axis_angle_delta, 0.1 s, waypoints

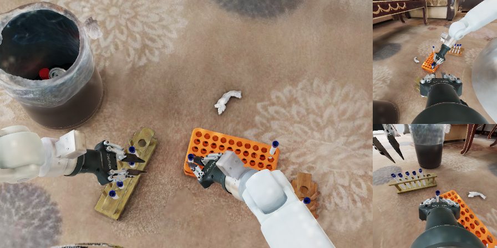R 439 89 68, 27 66 -71, 93 -37 0, 12. L 350 176 209, 34 -62 -71, -88 -47 -1, 25. Camera 87 -15 1212, 36 12 -92, 31 -95 0

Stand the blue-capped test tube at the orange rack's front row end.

right position: -0.1 -0.3 -0.2; rotation: -0.73 0.51 -0.45 0.4; gripper: 0.0
left position: 0.0 0.0 0.0; rotation: 0.89 -0.14 -0.43 0.7; gripper: 2.6
